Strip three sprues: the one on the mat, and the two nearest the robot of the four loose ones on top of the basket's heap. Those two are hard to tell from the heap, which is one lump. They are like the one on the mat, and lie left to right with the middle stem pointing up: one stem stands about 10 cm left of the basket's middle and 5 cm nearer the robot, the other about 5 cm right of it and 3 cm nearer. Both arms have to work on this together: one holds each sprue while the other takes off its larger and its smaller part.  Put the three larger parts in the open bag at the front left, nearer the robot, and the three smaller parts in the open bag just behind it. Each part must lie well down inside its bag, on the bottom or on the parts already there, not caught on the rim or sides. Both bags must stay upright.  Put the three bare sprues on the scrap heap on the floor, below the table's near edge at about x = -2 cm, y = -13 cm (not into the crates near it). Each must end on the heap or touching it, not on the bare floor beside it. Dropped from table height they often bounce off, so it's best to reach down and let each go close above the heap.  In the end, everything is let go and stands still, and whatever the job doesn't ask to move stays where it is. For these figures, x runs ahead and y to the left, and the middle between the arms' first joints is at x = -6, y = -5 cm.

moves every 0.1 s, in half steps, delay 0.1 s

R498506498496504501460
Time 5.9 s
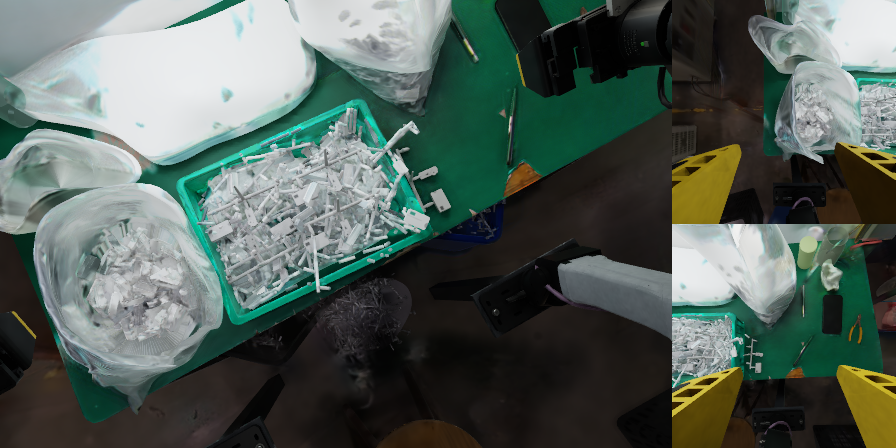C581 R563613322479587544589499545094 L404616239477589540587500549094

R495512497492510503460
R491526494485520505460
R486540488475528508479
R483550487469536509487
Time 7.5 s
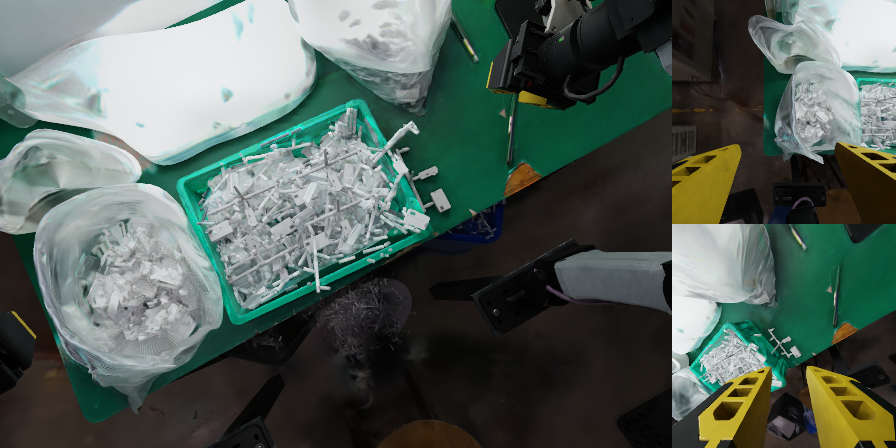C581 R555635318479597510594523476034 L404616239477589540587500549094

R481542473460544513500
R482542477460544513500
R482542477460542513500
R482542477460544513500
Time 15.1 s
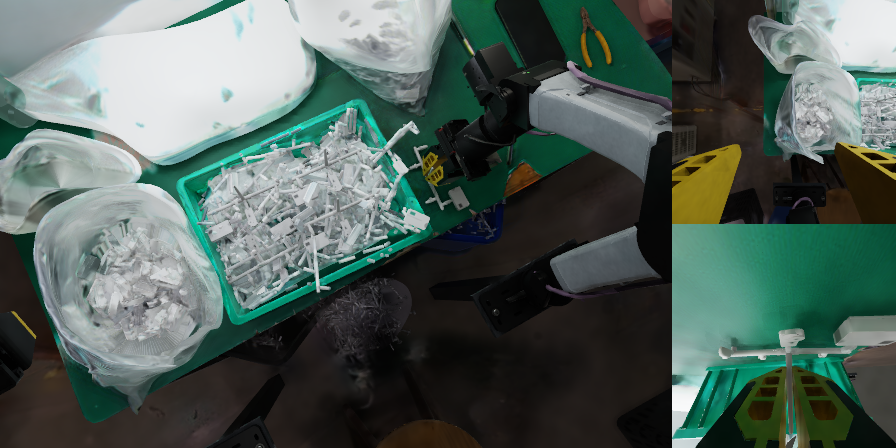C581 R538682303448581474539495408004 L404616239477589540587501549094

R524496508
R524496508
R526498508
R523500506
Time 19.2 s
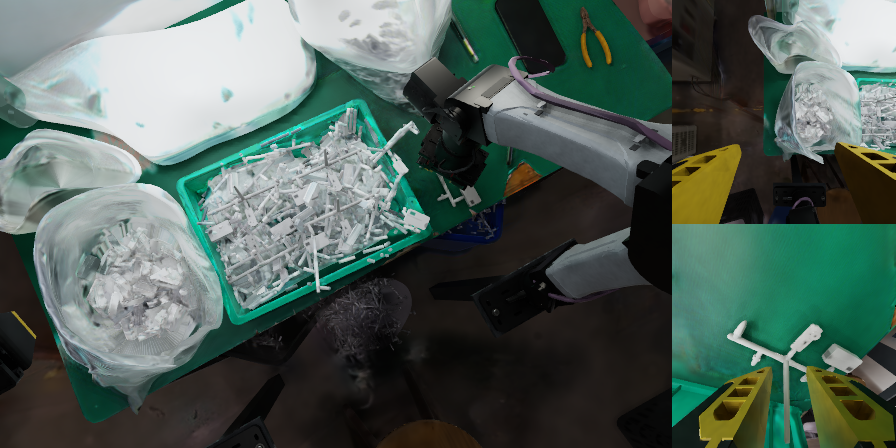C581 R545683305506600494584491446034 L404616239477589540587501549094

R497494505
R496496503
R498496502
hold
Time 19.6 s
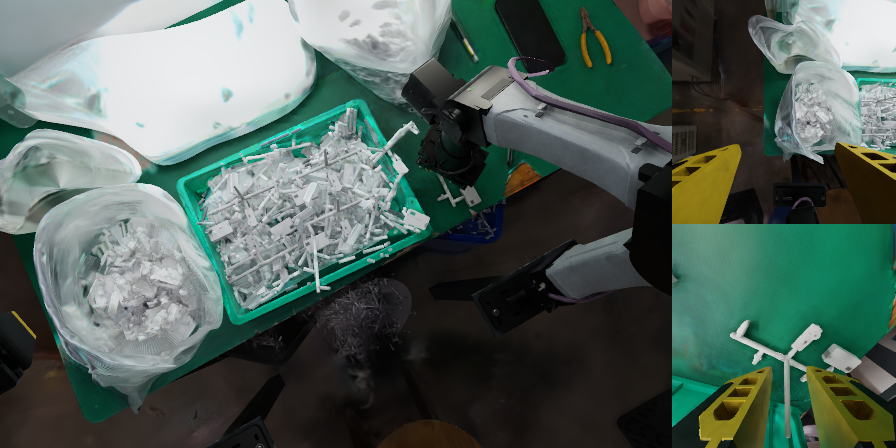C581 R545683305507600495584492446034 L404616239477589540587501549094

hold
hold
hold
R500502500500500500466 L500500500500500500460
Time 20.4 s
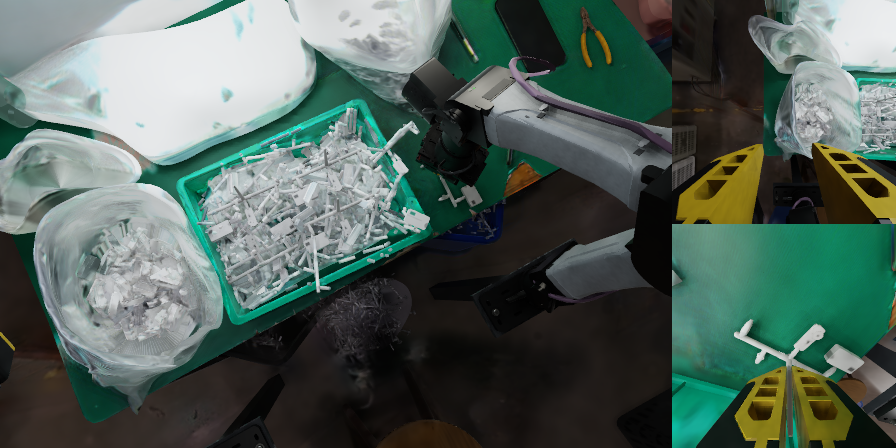C581 R545683305506600496584492447004 L404616239477589540587501549045

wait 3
R500476500
R500452500500498500497
R500424500500488500497
R502408498502480500497
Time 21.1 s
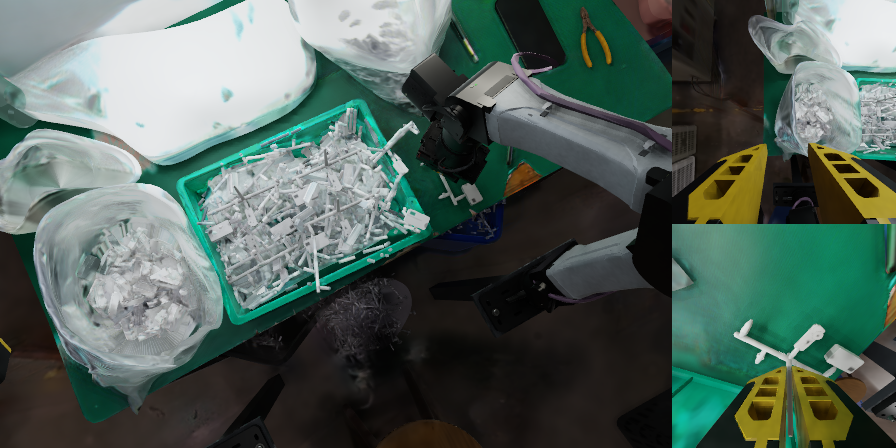C581 R544679306505600497584494447004 L404616239477589540587501549041

R508406490502466498497
R514410485501456496497
R515412483499450494497
R516412485501446494497
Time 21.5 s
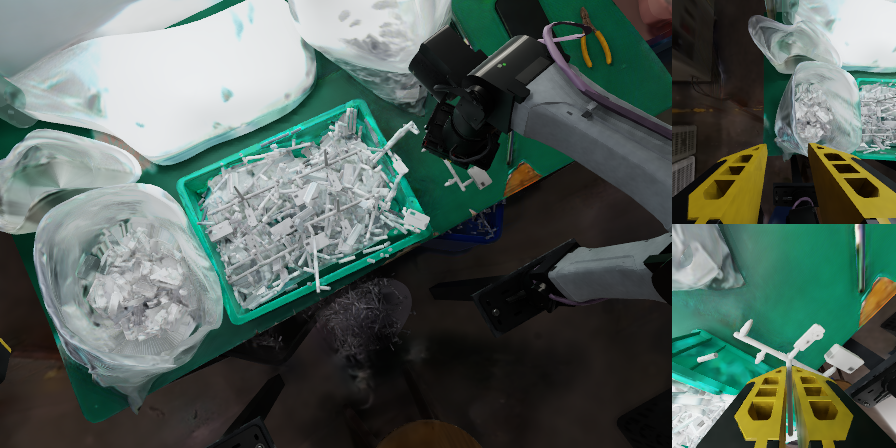C581 R543664307503600503591499459004 L404616239477589540587501549041

R512414486503442493497
R509416484503442495497
R499422482507442495497
R490430479511442494497
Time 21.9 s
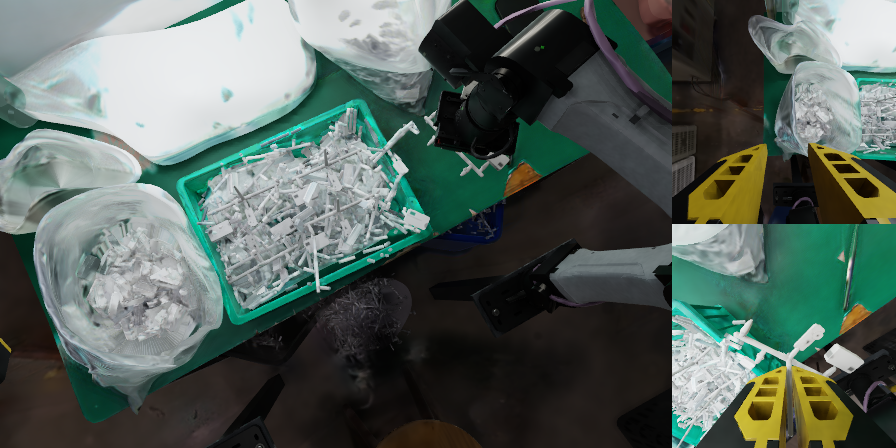C581 R543650307501600508599500483004 L404616239477589540587501549041

R479444475515444493497
R473452476519448493497
R464464480525452494497
R458470483530454495497
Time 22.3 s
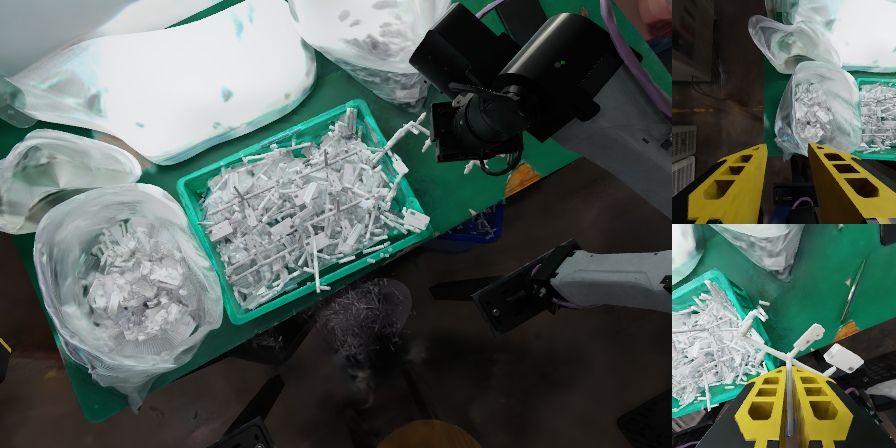C581 R538642303500599516599499511004 L404616239477589540587501549041

R451476484534458498497
R445482489536460500497
R444488494539462501497
R444494494541464501497
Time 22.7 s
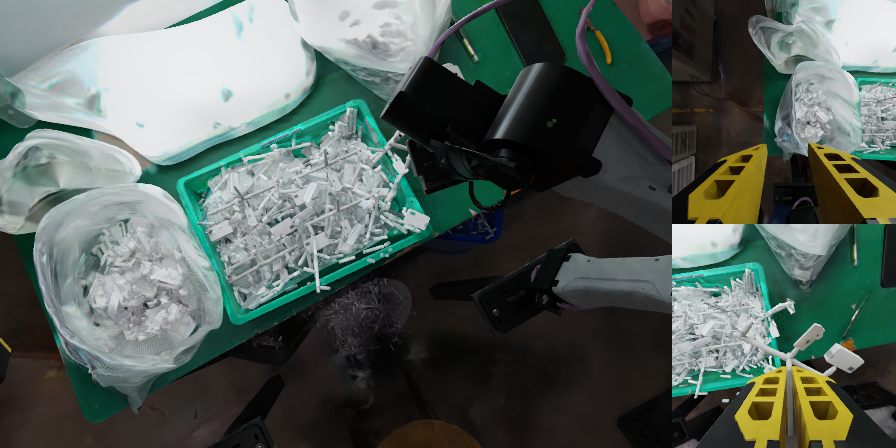C581 R530638297495595530594494534004 L404616239477589540587501549041

R444496496541464501497
R442492496543464503497
R441490498543466505497
R441488498543466505497
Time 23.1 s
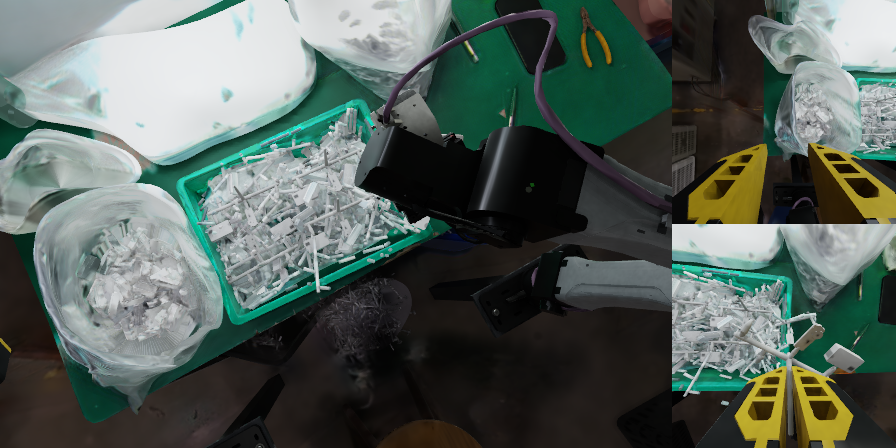C581 R522638293488589545584485551004 L404616239477589540587501549041

R441488498543464505497
R441486498543464505497
R441486498543464505497 L514498510502506498500
R438482497544464507497 L527498518502512498500
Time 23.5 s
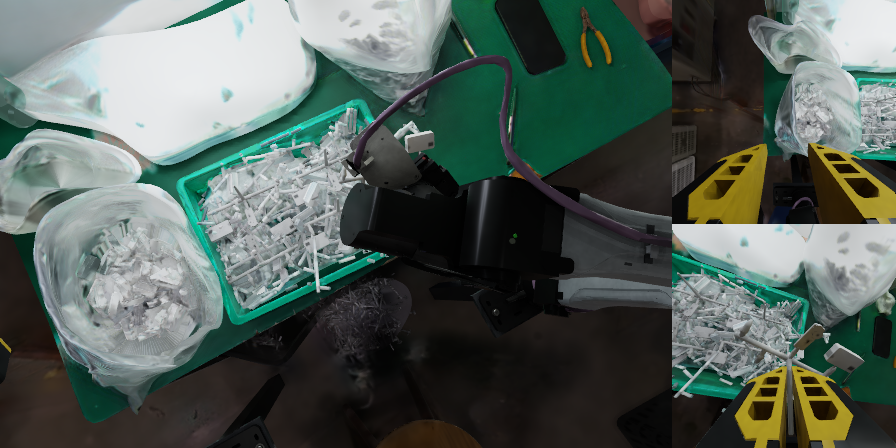C581 R514638290478579557573475564004 L404616239477589540587501549041

R436482495544462507497 L543496527503518495500
R436480493544462508497 L552494531505522495500
R436478493544462508497 L557492533507524493500
R434476491544462508497 L559490534507524493500
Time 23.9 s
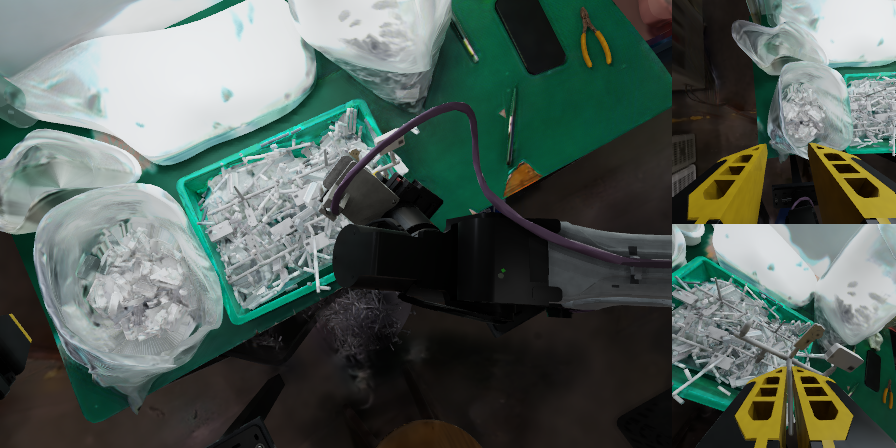C581 R507638287465568564558462572004 L410616243482589542592500540041

R433472489544462510497 L559490534507524493500
R431472488543462511497 L559488534509524492500
R430470486543460511497 L557488537508524490500
R430466484543460513497 L555486537508524490500
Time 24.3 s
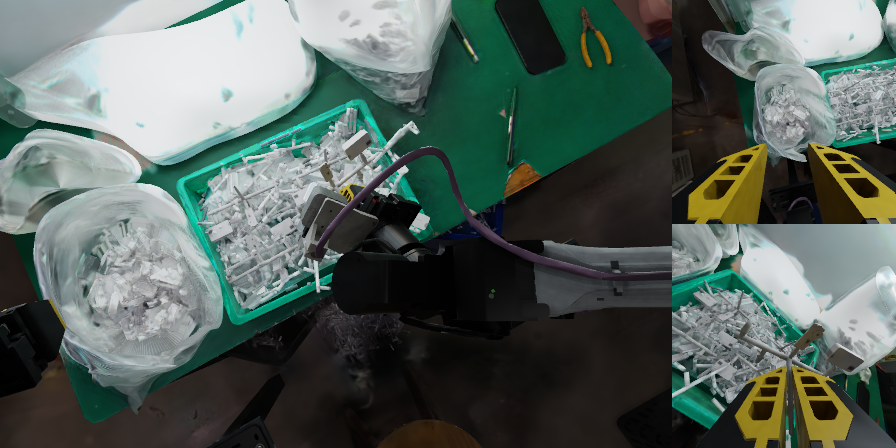C581 R499639285452556567542448574004 L419616248490588546596497527041

R430466482543460513497 L556486541508524490500
R429464478541458513497 L558486539508524490500
R425460477541458515497 L560484538509524492500
R422464473539456513497 L558484539511524492500
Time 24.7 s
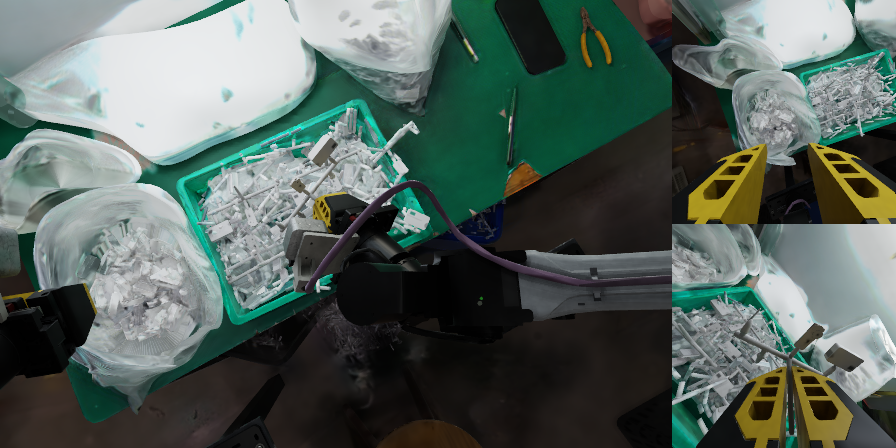C581 R492638282438543566528434570004 L427615254499588548599493514041

R419470468539454511497 L558482541511524492500
R418476464539454511497 L556484541510524490500
R418476462539452511497 L556482543510526490500
R420474461539452511497 L558484541510526490500
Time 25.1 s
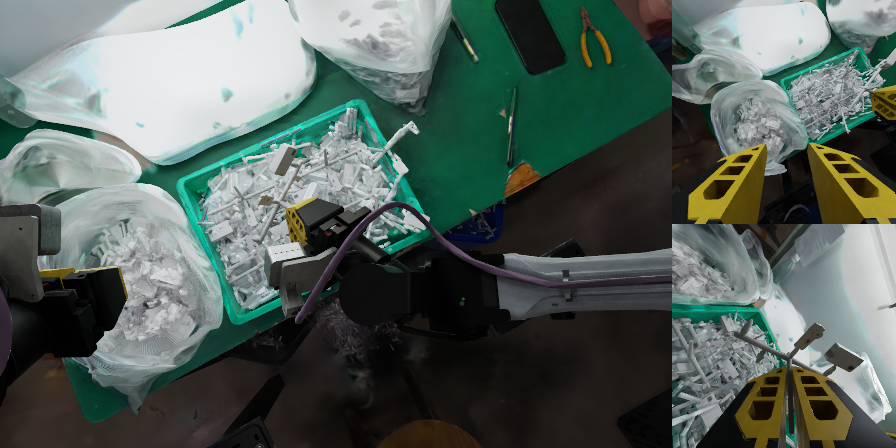C581 R482636279425532559515422561004 L436614259508586550599490501041

R420470459539452511497 L560482540511526492500
R422468461539454513497 L560482538511526492500
R440472468529464513497 L542484529509520494500
R446470473525468514497 L535486526509518494500
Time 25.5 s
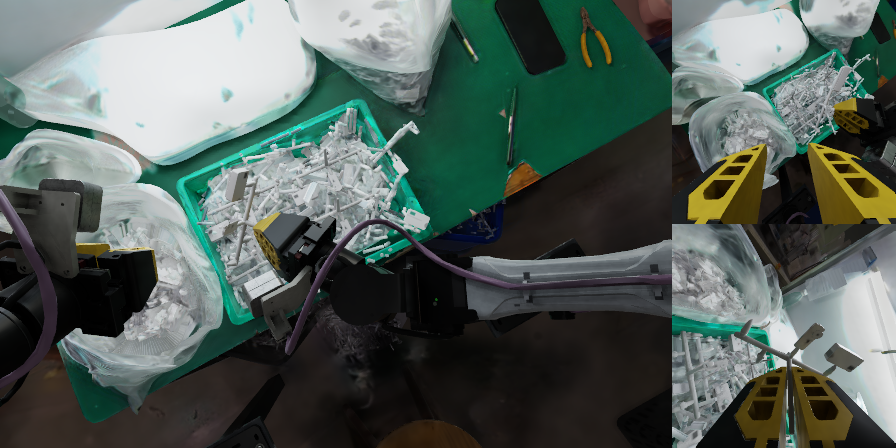C581 R472637273414524546502413548004 L444614264517585550598486489041

R452466480521472515497 L532486523507518495500
R452466482521474515497 L535484524507518495500
R457466485517478513497 L532486523507516495500
R463462488513482516497 L527488518507514495500
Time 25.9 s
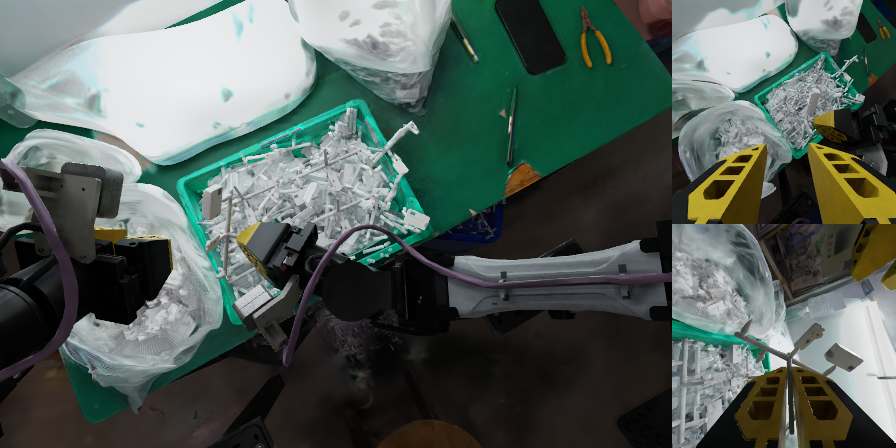C581 R467637270409520537496408539004 L449613268522584550597485483041

R470460491509486517497 L525488514508512497500
R473464495507488515497 L525488516508512497500
R475470496506490513497 L525486516508512497500
R475470496504492513497 L524488518505512495500
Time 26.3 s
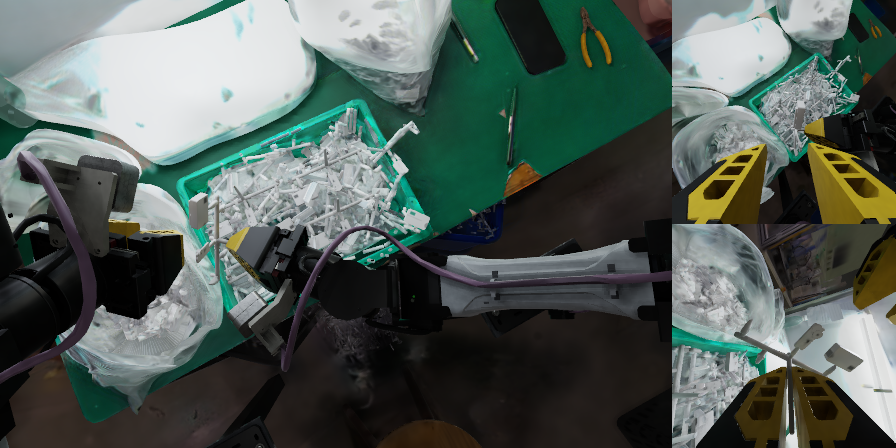C581 R464636268407518533494407535004 L452613269525583550596484479041

R477472498504492513497 L519488515506510497500
R482472499502494514497 L514488510506508497500
R484472501502494514497 L511490506506508497500
R484472503500496514497 L509490505506506497500
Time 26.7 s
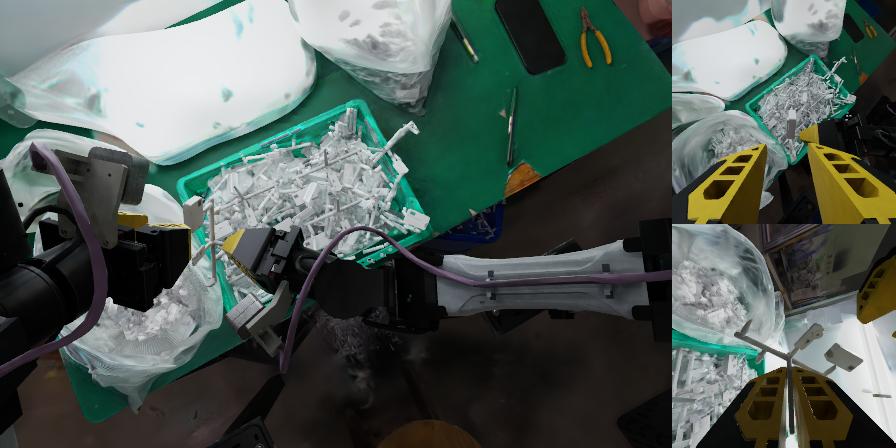C581 R463636268407517531494406533004 L453613271527583550596484476041

R484474503500496514497 L507490505506506497500
R486474502500496512497 L507490505504506497500
R488476500500498512497 L507490503504504497500
R492480499500498510497 L505494503
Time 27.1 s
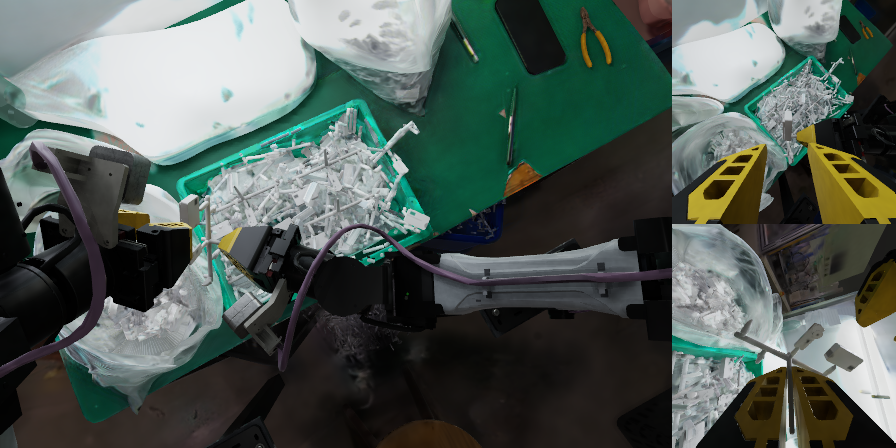C581 R462635268406515530496406533004 L454612271528582551595483474041

R496486499499498506497
R498496498
hold
hold
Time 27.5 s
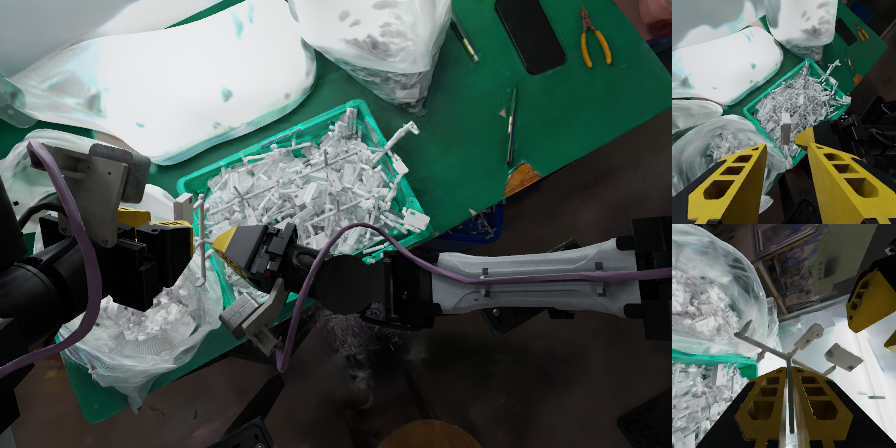C581 R461632268405511529499406533004 L455611271529581551595483473041

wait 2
L504514510
L507524517
L510532521
L507528515
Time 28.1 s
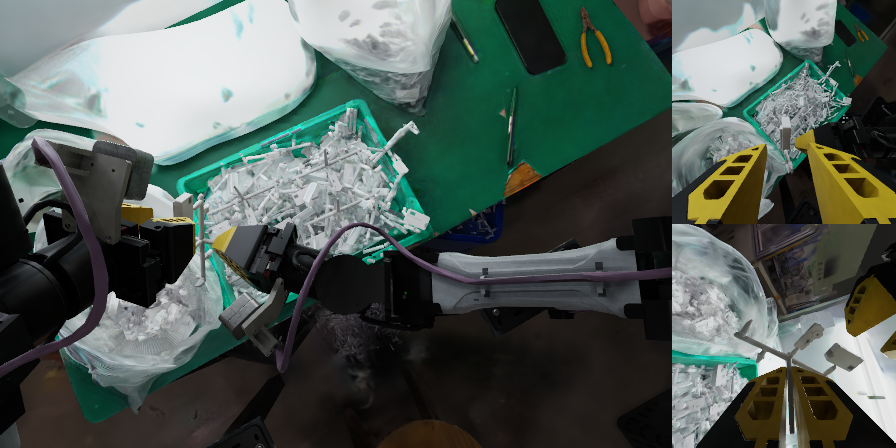C581 R461632268405511529499406533004 L455612273530580551594483472041

L503524516
L500520514
L500524514
L500526512
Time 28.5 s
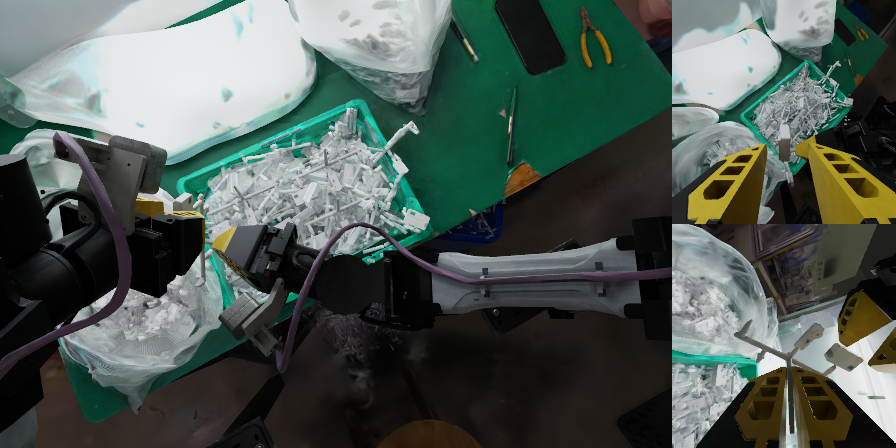C581 R461632268405511529499406533004 L457615275531580552594483470041

L500528512
L500526512
L500522510496496501500
L497518507496494501500
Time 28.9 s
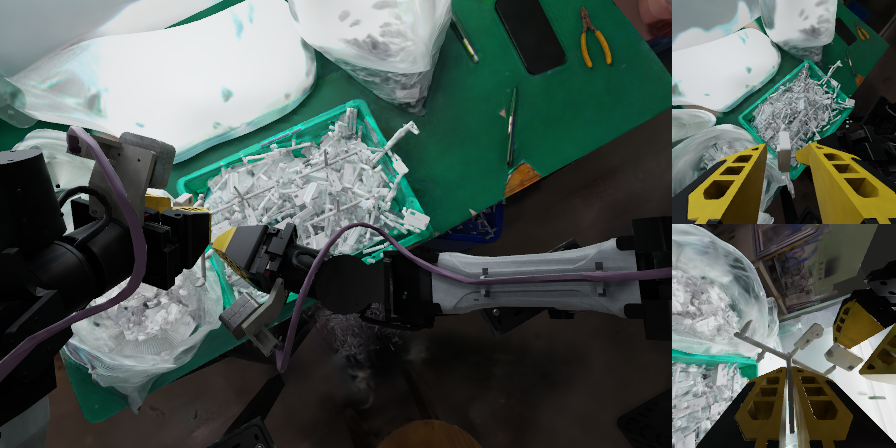C581 R461632268405512529499406533004 L457617276531580551594483470041

L496514503496494501500
L496514501496494501500
L496514499496494501500
L496514499496494501500
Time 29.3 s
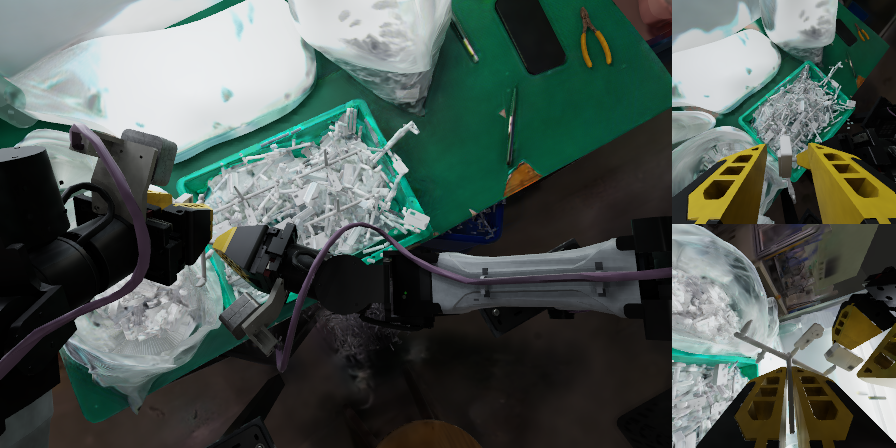C581 R461633268405512529499406533004 L457618277531580552594483470041

L498510498
hold
hold
hold
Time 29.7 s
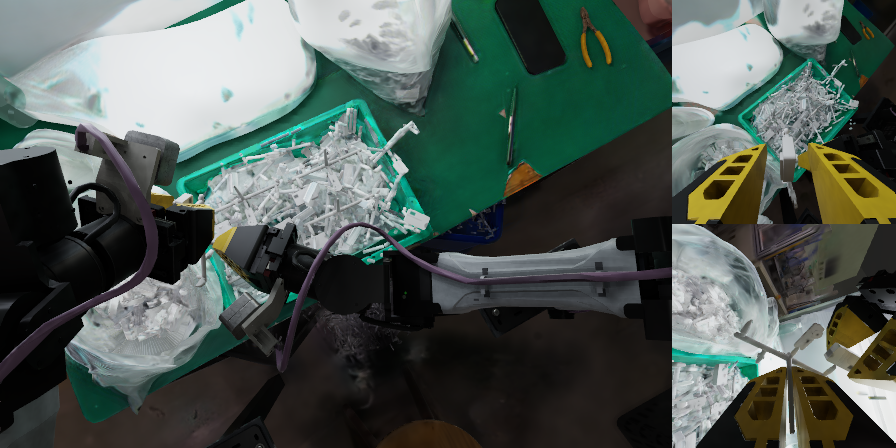C581 R461633268405512529499406533004 L457619277530581551595483473041

hold
L500496498
L500496498
L500496498
L500496498
L500496498
L500496498
L500496498500502500460
L500496498500502500460
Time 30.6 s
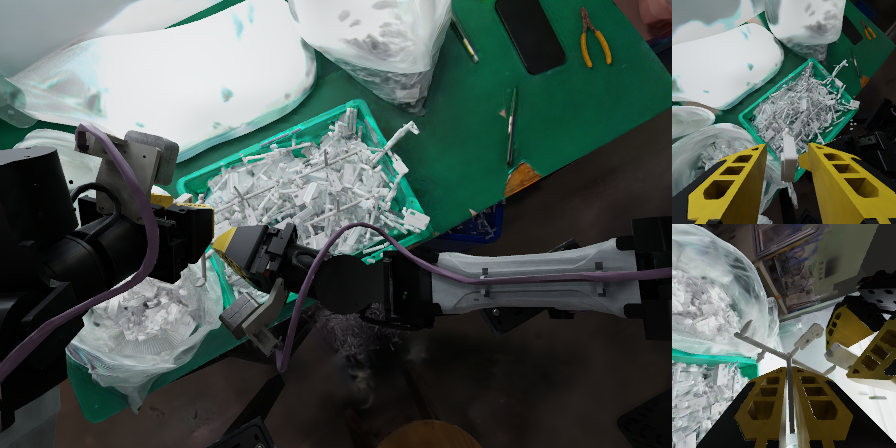C581 R461633268405512529499406534004 L457620277529581551595483473030

L502496498500502500481
L502496498500502500490
L502496498500500500490
L502496498500500500490
L499488492
L494482487
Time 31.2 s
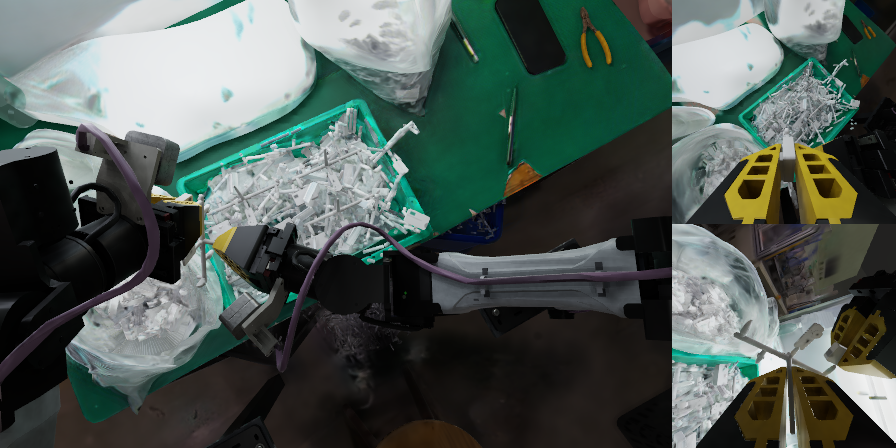C581 R461633268405512529499406534004 L457619277529581551595483473011

L493474483
R503506504 L494472479
R505512505 L484466468498500498490
R505518507501504494497 L474460458496498501490
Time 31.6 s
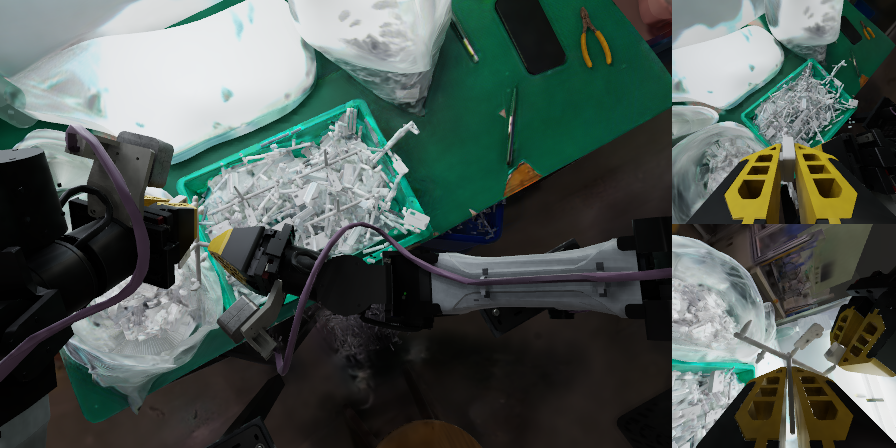C581 R461630266404508527501406534004 L456616276529581551595484473011

R508524511502506489497 L459486450489488504490
R508522513501506492497 L446518447479478510490
R505510503 L442556447470472513490
L436576450464466516490
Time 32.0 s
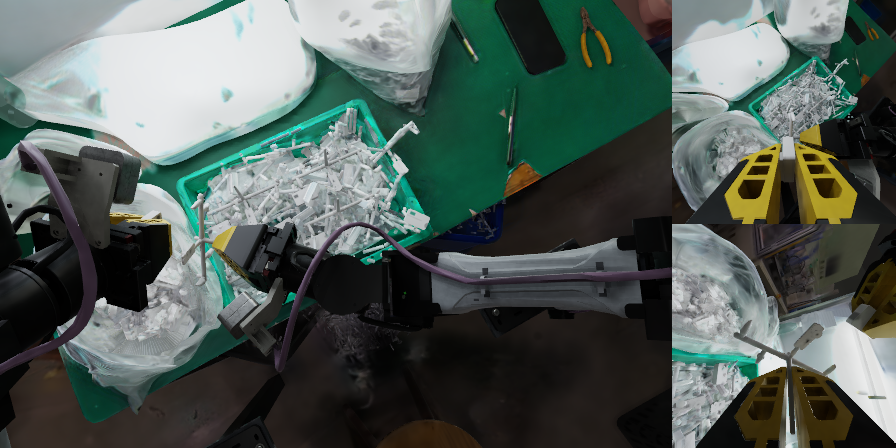C581 R461633268406513530498406533004 L451613270524583550597485479011

R499492494 L433586455465464518490
R497488494501496506497 L432584457467464518490
R497488494501496506497 L437584462471464517490
R497488494 L439582466474466517490
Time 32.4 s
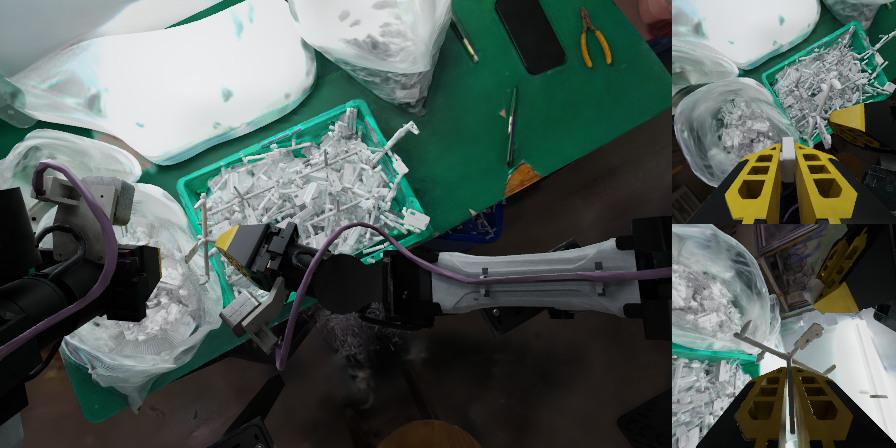C581 R462634269406513531497406533004 L443625263511592537599490495011

R497492496 L449586474478470514490
R497494496 L452588482482472513490
L458588491486476511490
L463590496490478510490
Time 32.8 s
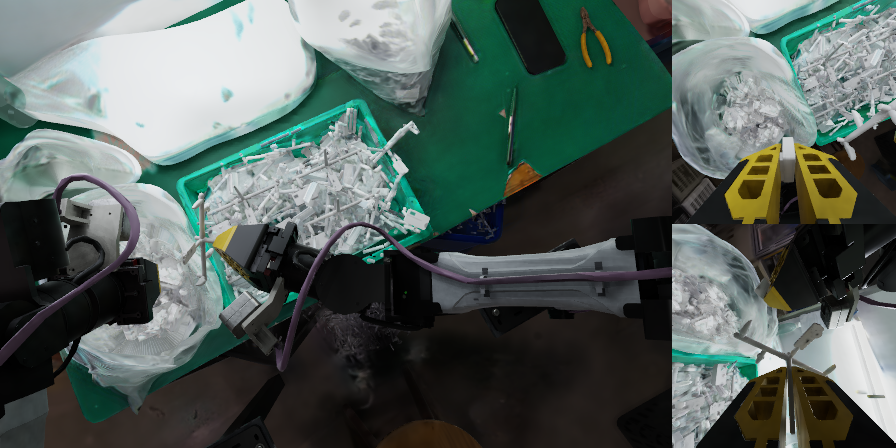C581 R461632268405511530499406533004 L438638258502597524600496508011

L468590502491482508490
L472592505493484505490
L475594506493486505490
L477600508492486503490
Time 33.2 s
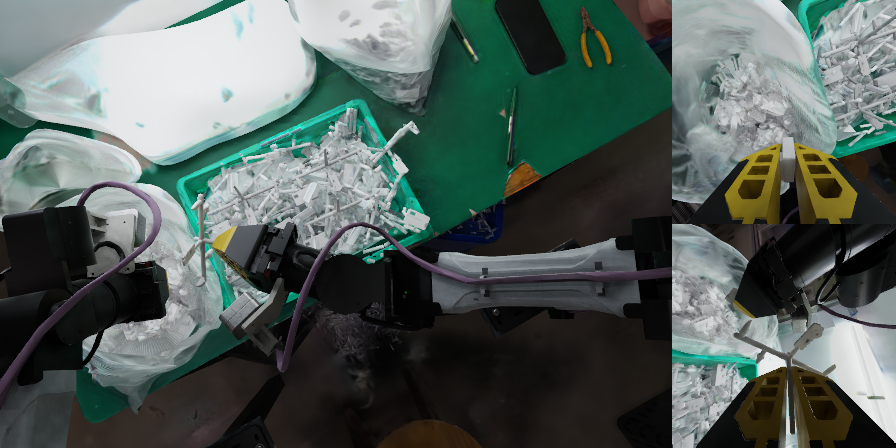C581 R461632268405511529499406533004 L435651257500598519599498514011

L479578508492488503490
L481572507492490503490
L481564507494490503490
L484568501492490503490
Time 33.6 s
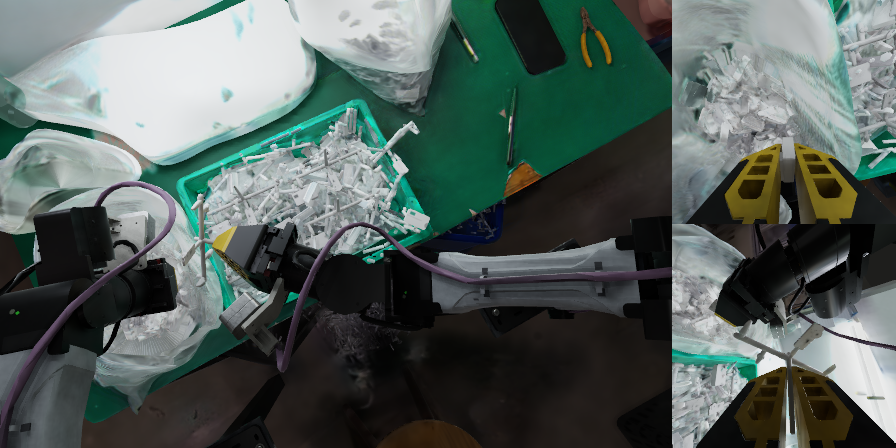C581 R461632268405511529499406533004 L434661258499599517599498517011

L485564497490490502490
L485556495490492502490
L485550495492492501490
L486548492492492501490
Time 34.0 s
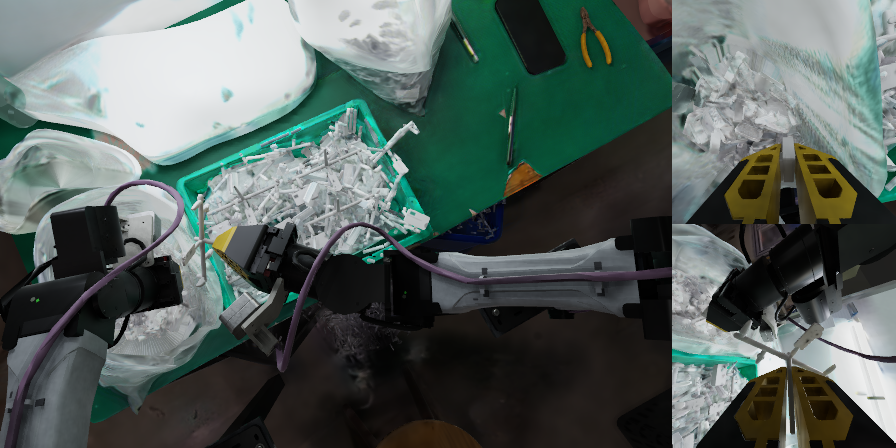C581 R461632268405511529499406533004 L433667259499599516598498519011

L488546490490492502490
L488544490490492502490
L488544488490494502490
L489546486490494502490
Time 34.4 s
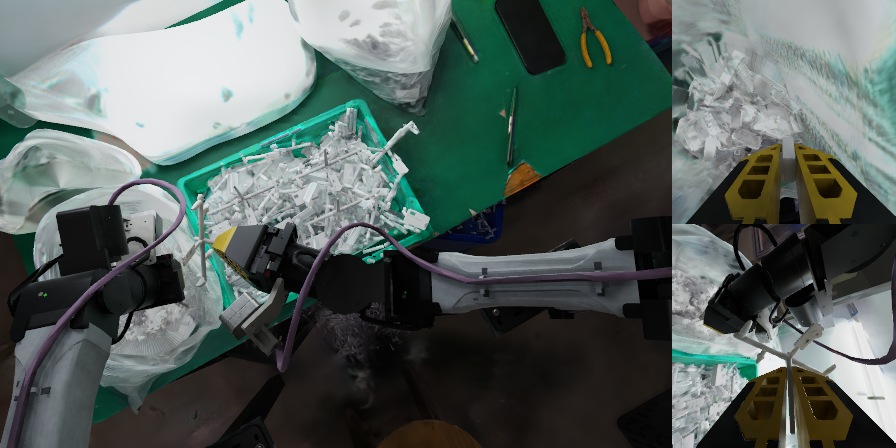C581 R461632268405511529499406533004 L433670260499599515598498520011

L489542486490494502490
L489536486490494502490
L489530486490494502490
L489528484490494502490
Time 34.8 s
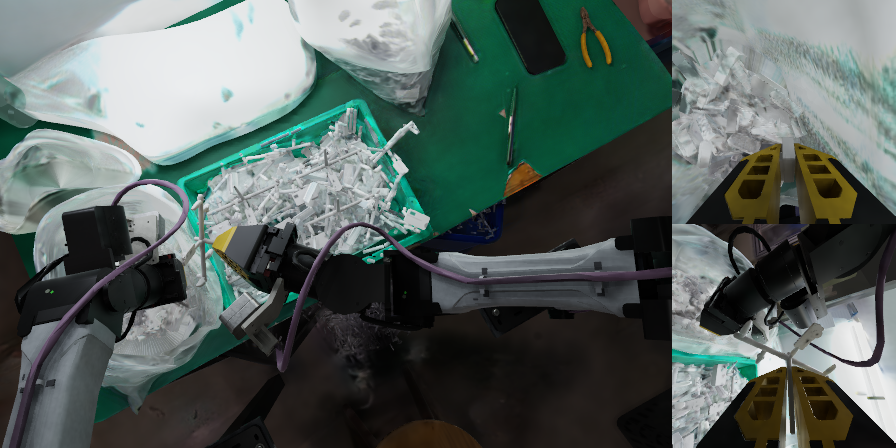C581 R461632268405511529499406533004 L433672260499599515598498520011

L491526483490494502490
L491526483490494502490
L493524485490494502490
L494514489494496501490
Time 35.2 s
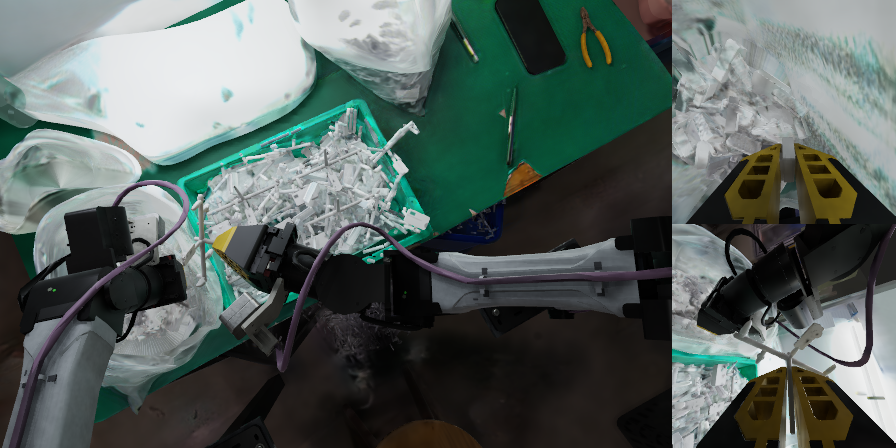C581 R461632268405511529499406533004 L432675259498599512598499521011

L497504494
hold
hold
hold
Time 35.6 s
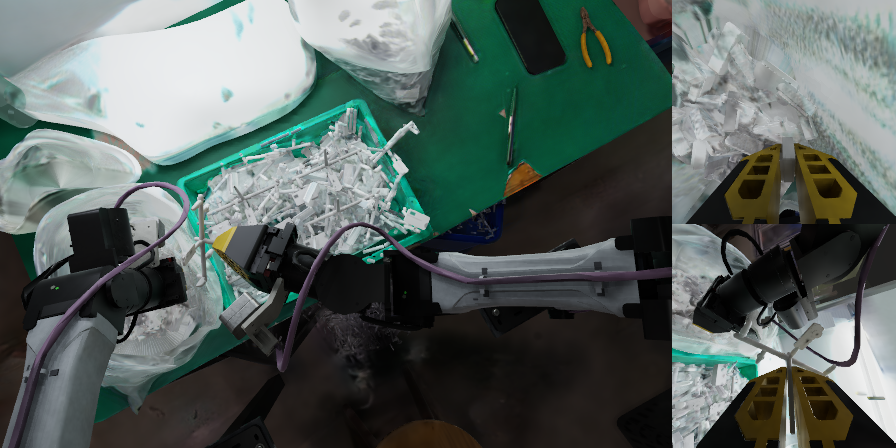C581 R461633268405511529499406533004 L432676258498599510597500523011

hold
L500498500500502500526
L500498500500502500526
L502474500504504499520
L504450499508508499500
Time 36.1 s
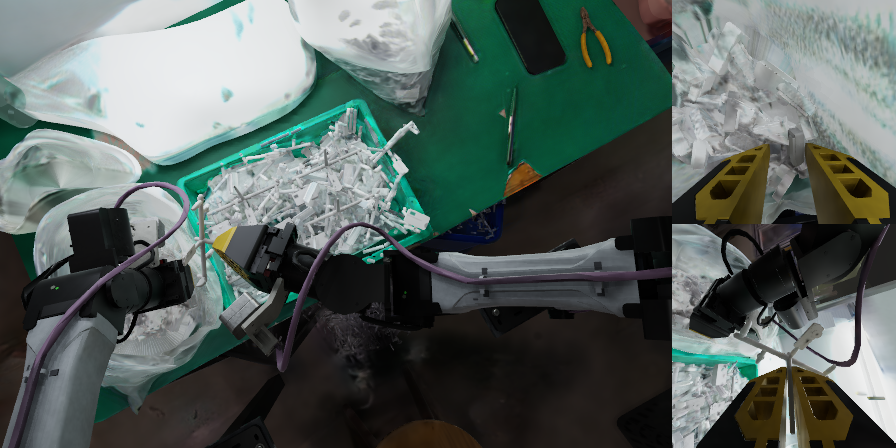C581 R461633268405511529499406533004 L432676258498599510597500523035

L504410499513512496500
L505372503521516494500
L507350505525520494500
L514352498523522492500
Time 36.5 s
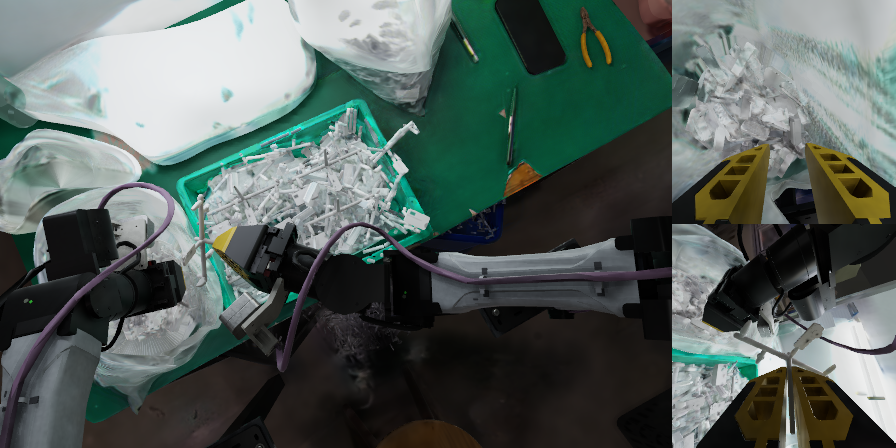C581 R461633268405511529499406533004 L431665258499599516598498520035

L520360488516524489500
L522368484514526489500
L527372483516528487500
L533374480518528489500
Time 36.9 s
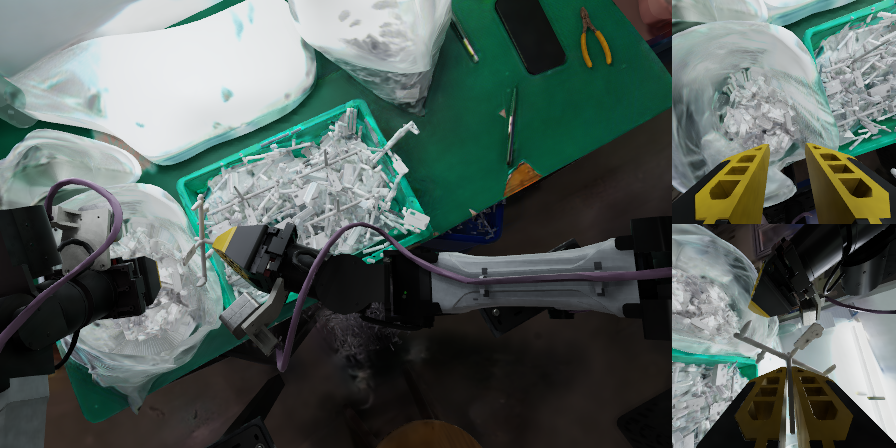C581 R461633268405511529499406533004 L431644259503596527599494512035

L547380480522530486500
L555384480524532486500
L568400482528534485500
L578412484530534485500
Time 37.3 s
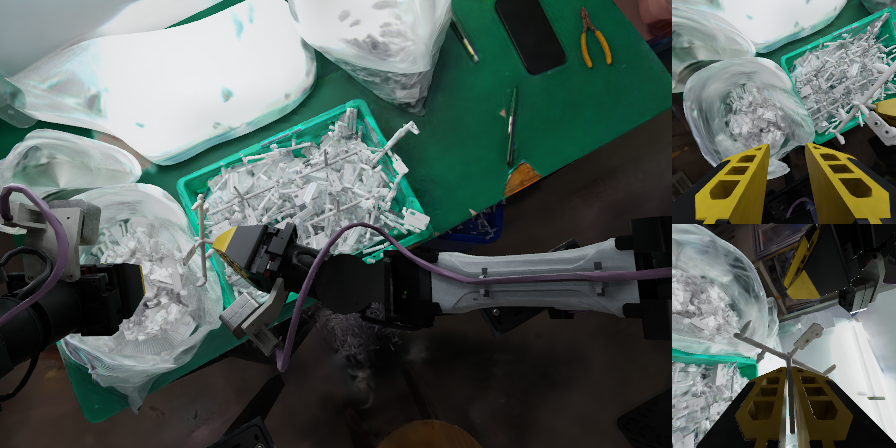C581 R461633268405511529499406533004 L435627259511593536599488501035

L589428486532536486500
L594432494534536486500
L587456509532532488500
L577482525530528489500
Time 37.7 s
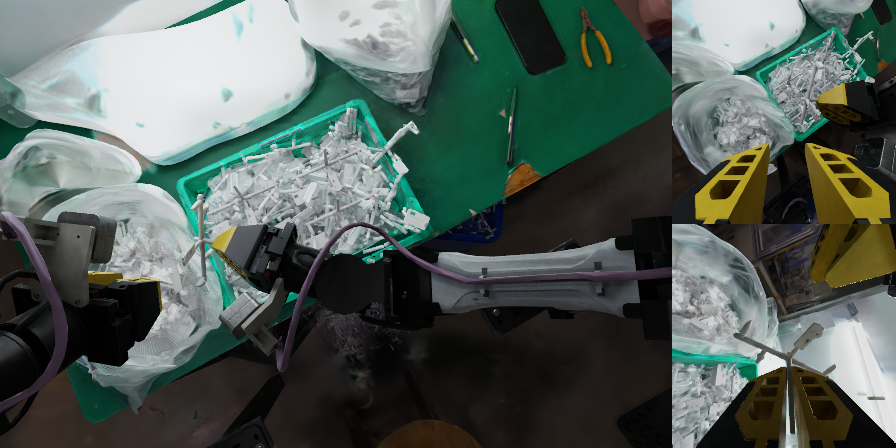C581 R461632268405511529499406533004 L446618256521587545598483486035

L554496527523520490500
L535506535517512493500
L525502536517506495500
L522508535515506495500
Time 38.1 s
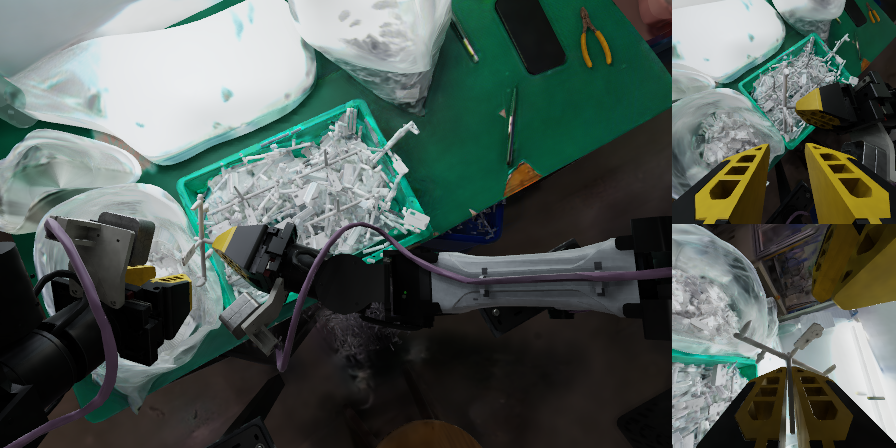C581 R461632268405511529499406533004 L452621258528583548596482477035

L519500527513506496500
L516496524514504498500
L516492524514504498500
L516498522510504496500
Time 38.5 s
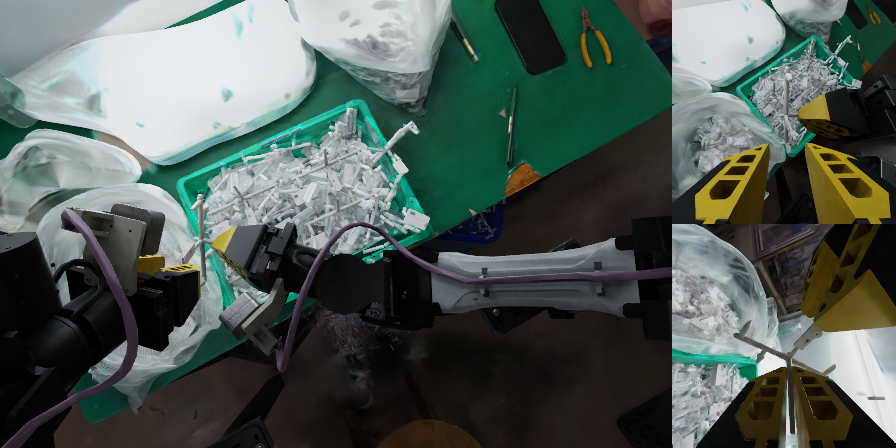C581 R461632268405511529499406533004 L454624261528582549595482476035

L514498520510504498500
L514500520510504498500
L514504520508504499500
L513500518508504499500
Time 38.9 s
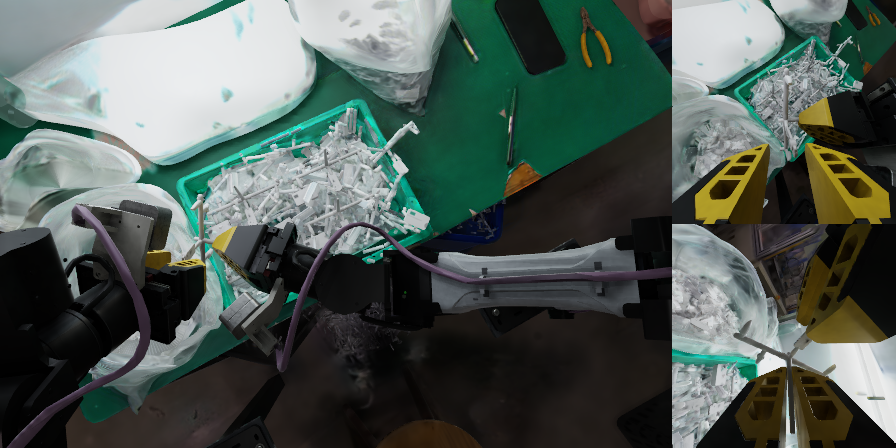C581 R461632268405511529499406533004 L454626263529582550595481476035

L511494516510504498500
L509492515508504499500
L510492512508504499500
L510490510508504499500
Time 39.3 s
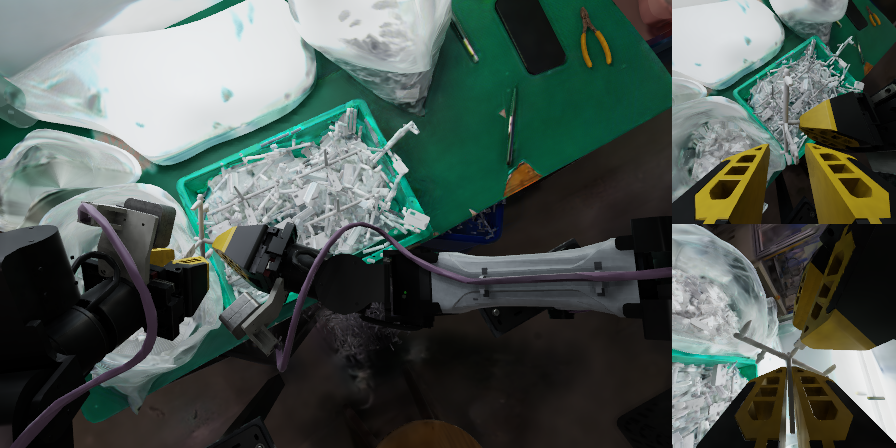C581 R461632268405511529499406533004 L455627263529582550595481475035

L510490510508504499500
L508492509506504499500
L507494505
L505494503
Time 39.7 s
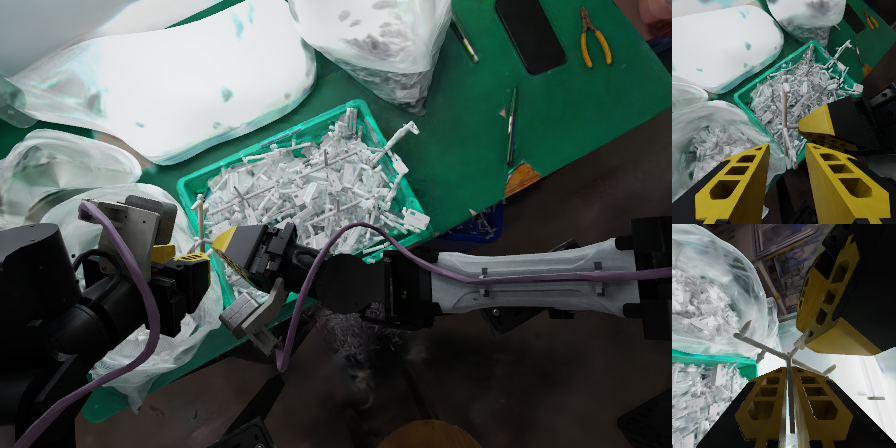C581 R461632268405511529499406533004 L455626265529580552595482474035

L504496501
L504496499
hold
hold
